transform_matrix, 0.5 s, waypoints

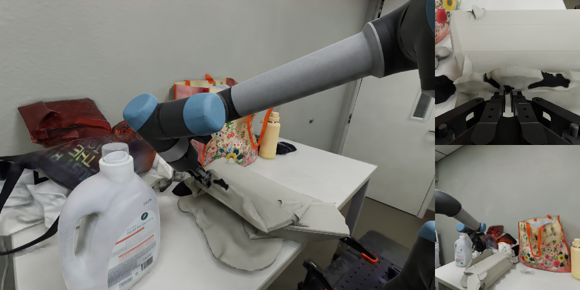R 484 245 142, 7 -64 -76, -99 -11 -1, 7. Camera 27 569 446, 74 -59 -32, -60 -80 8
matrix: 0.078 -0.994 0.074 0.484 -0.760 -0.107 -0.642 0.245 0.646 -0.006 -0.764 0.142; gripper: 0.007

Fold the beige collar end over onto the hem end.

matrix: 0.081 -0.994 0.077 0.483 -0.746 -0.111 -0.657 0.251 0.661 -0.004 -0.750 0.138; gripper: 0.000
